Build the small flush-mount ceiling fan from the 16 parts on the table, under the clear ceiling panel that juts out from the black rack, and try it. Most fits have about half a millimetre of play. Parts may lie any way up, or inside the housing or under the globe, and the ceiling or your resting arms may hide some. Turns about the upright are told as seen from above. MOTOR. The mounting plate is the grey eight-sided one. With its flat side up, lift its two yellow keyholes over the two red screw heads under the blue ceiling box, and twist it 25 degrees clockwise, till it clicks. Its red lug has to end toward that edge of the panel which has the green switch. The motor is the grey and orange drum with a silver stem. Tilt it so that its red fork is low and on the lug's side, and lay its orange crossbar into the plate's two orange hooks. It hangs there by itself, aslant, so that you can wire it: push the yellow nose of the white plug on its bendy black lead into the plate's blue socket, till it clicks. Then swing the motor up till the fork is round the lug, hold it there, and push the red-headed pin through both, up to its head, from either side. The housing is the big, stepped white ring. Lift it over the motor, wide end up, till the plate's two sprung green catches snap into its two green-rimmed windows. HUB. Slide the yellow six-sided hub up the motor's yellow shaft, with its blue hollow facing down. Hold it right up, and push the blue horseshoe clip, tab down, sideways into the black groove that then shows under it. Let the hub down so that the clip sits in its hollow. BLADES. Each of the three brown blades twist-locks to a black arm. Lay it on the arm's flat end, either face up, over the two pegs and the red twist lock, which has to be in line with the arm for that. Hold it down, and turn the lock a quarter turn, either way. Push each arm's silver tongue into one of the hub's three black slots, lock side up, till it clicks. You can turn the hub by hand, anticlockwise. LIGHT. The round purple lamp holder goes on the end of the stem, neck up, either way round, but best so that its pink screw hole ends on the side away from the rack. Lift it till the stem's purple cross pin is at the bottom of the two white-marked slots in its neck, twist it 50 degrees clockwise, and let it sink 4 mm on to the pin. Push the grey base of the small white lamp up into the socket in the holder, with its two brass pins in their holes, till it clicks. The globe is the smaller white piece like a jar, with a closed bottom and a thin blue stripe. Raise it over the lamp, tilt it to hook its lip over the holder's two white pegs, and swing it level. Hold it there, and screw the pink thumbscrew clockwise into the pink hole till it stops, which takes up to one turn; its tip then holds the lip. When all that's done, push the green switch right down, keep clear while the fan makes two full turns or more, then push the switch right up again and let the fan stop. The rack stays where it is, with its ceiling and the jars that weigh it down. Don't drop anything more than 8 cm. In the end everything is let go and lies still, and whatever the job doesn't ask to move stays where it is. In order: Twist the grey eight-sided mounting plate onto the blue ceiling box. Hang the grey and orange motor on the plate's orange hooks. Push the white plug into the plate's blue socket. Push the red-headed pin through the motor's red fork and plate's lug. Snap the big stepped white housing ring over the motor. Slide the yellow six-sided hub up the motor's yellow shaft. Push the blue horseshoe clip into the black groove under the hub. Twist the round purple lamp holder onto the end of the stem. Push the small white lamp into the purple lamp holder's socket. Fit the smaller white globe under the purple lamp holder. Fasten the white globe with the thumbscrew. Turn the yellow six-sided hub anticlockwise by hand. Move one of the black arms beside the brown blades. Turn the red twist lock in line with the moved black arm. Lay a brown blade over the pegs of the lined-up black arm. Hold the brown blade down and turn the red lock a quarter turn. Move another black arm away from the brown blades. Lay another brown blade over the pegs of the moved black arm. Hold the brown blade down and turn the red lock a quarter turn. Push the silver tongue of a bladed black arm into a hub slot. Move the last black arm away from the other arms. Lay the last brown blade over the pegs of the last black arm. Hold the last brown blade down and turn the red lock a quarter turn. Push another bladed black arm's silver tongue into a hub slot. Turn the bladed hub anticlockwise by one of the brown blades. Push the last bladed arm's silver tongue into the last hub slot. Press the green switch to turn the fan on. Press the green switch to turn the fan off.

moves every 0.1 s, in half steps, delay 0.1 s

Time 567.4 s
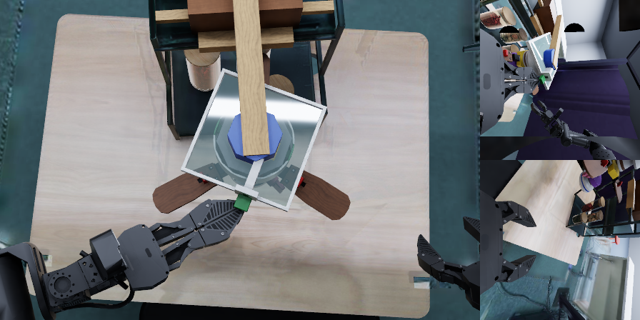C579 R590762271477577559593500537079e648643208 L505708274587518547548499412000e381657220

hold
hold
hold
L500496500
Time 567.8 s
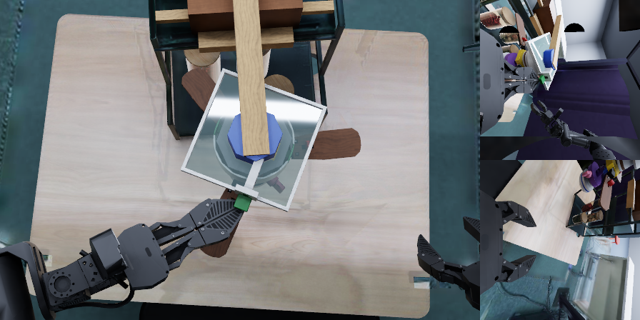C579 R590762271477577559593500537079e648643208 L505708275587518547548500412000e381657220

L500492500
L500490500
L502488500
L502488498
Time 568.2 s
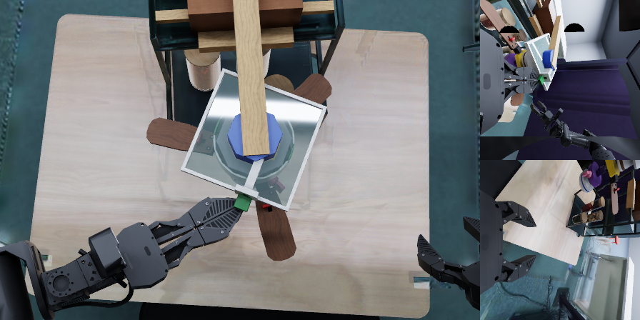C579 R590762271477577559593500537079e648643208 L504707275586518547548500412000e381656220

L502488498
L502484498
L502484498
L502482498
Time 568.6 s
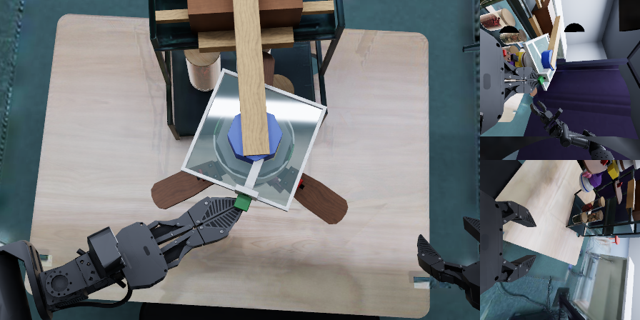C579 R590762271477577559593500537079e648643208 L504706275586519547548500412000e381654220

L504480498
L504480498
L504480498
L506478498
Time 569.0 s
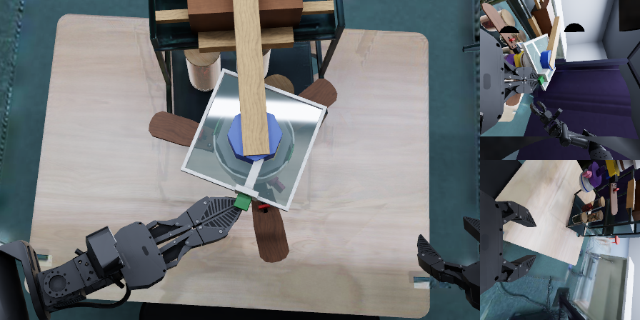C579 R590762271477577559593500537079e648643208 L504705275586519547548500412000e381652219

L506476500
L506478500
L500500500500500500500
hold
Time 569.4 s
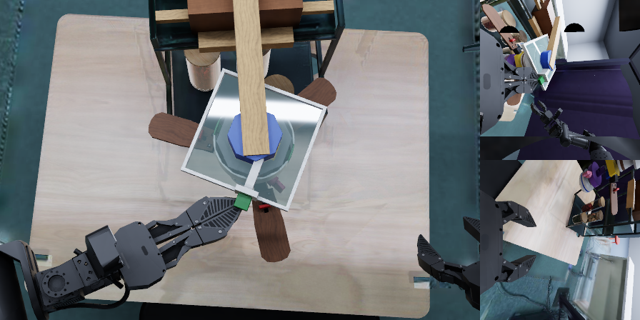C579 R590762271477577559593500537079e648643208 L504705275586520547548499412000e381651219

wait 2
L497502482502500496500
L492506462504500494500
L472528465496494500517
L451548482488488509517
L458542490490490510515
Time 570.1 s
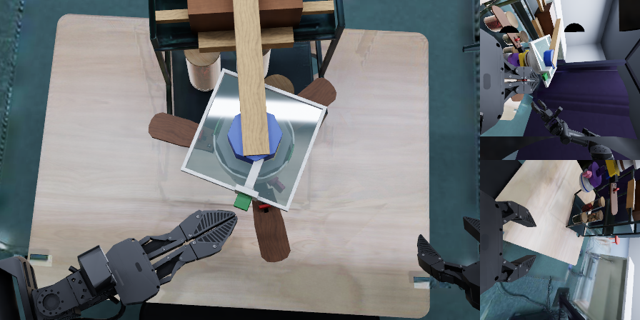C579 R590762271477577559593500537079e648643208 L500707270585519549550499414007e381650218

L460542498488490511530
L452548506487488513526
L444558508485486515520
L464538504490490508508
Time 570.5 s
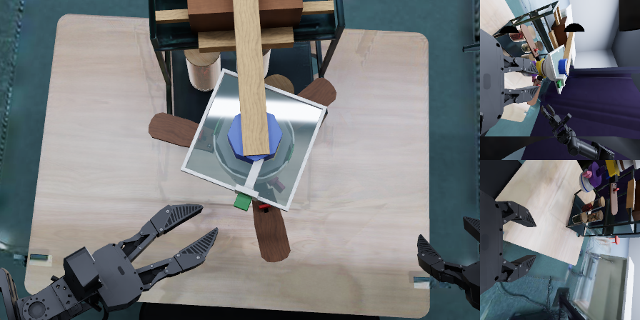C579 R590762271477577559593500537079e648643208 L491716271579530554557497418037e381645218

L464538504490490508527
L454548508489488513525
L444558508485486515519
L464538504490490510507
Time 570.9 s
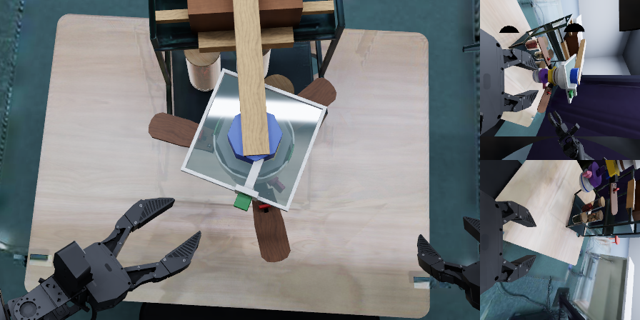C579 R590762271477577559593500537079e648643208 L483724273572539558564495424061e381643217

L464538504490490510527
L454548506487488513525
L444556506485486515520
L464536504490490508508
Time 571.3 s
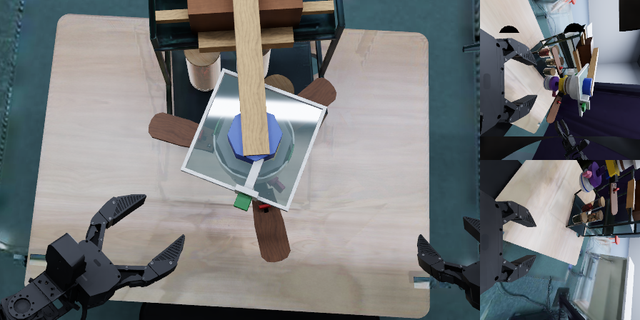C579 R590762271477577559593500537079e648643208 L474733275563549560571495430086e381641217

L464538504490490508500
L452548506489488513500
L444556506487486515500
L466536503490490510500
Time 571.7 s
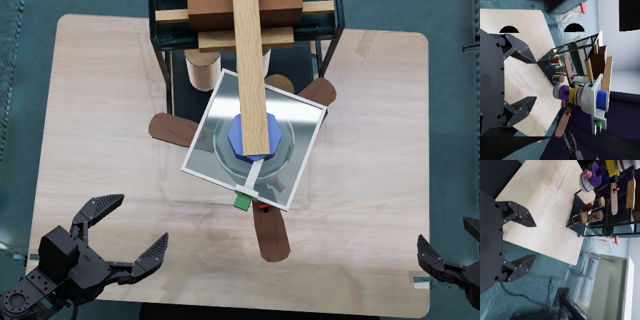C579 R590762271477577559593500537079e648643208 L466741276554558561577495436090e381641217

L466534505490492510500
L458542508488488511500
L450548510489486513500
L466534505492492508500
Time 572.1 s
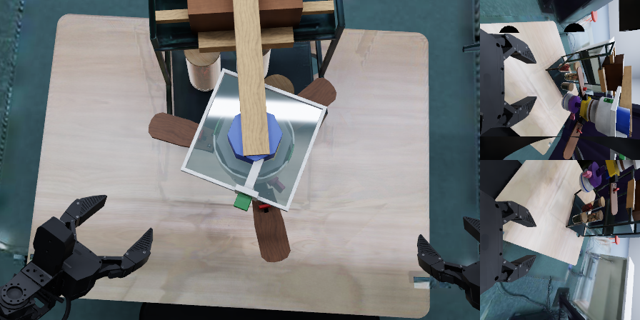C579 R590762271477577559593500537079e648643208 L457750278544567560582497443090e381641217

L474526505494494506500
L474528505492492506500
L474526505492492506500
L480520507496494506500
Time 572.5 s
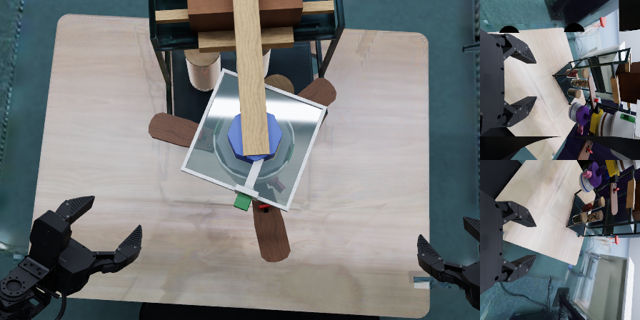C579 R590762271477577559593500537079e648643208 L451756278537572558585498448090e381642218

L484516505496496504500
L488512503496498502500
L488510503498498504500
L490508502
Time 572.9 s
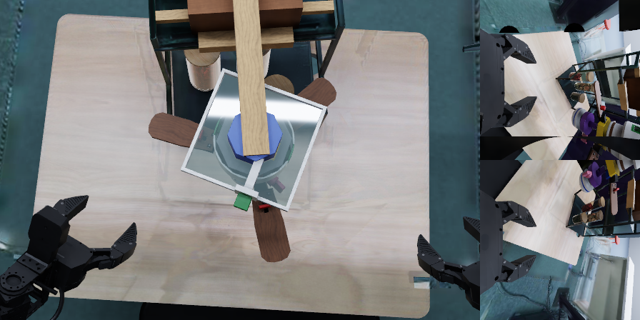C579 R590762271477577559593500537079e648643208 L448759279534575557587499450090e381643218

L492508502498498502500
L492508502
L494508502498498502500
L494508500
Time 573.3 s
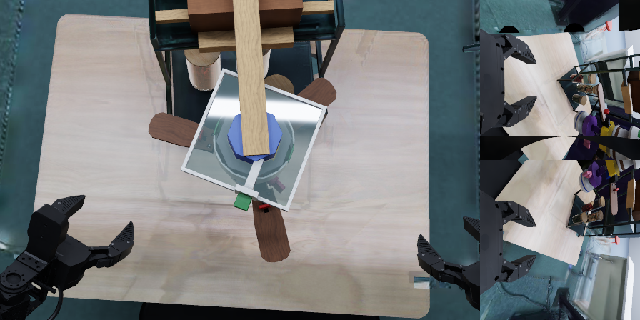C579 R590762271477577559593500537079e648643208 L447761280532576557587500452090e381644218

L496504500
hold
hold
hold
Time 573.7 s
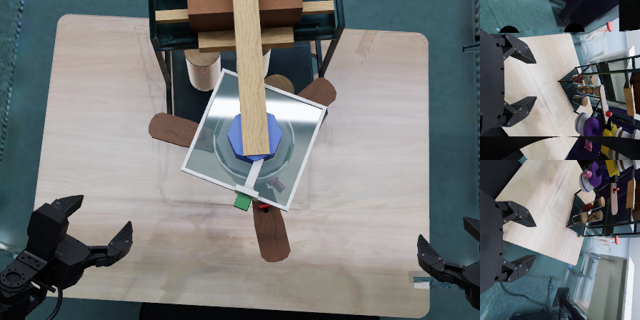C579 R590762271477577559593500537079e648643208 L446761280531576557588500452090e381644218

hold
hold
hold
hold
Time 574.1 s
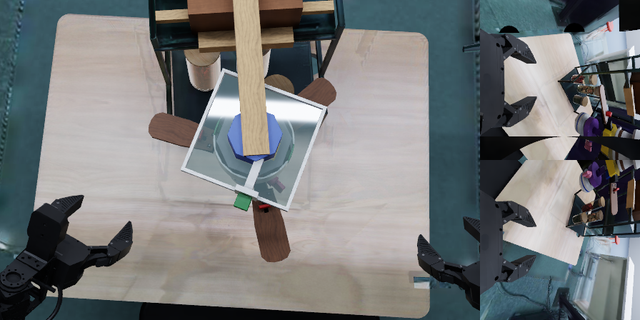C579 R590762271477577559593500537079e648643208 L446761280531576557588500452090e381644218

hold
hold
hold
hold
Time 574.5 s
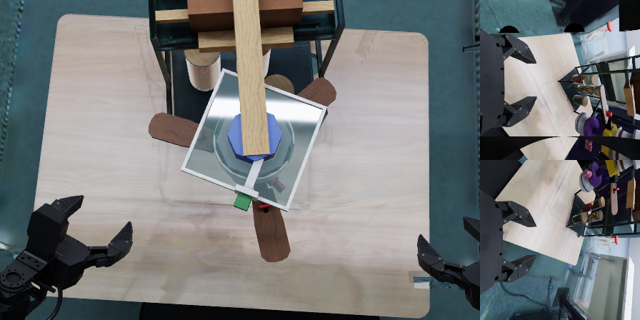C579 R590762271477577559593500537079e648643208 L446761280531576557588500452090e381644218

hold
hold
hold
hold
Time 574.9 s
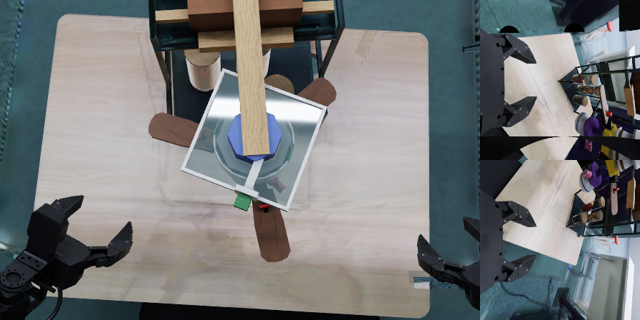C579 R590762271477577559593500537079e648643208 L446761280531576557588500452090e381644218

done
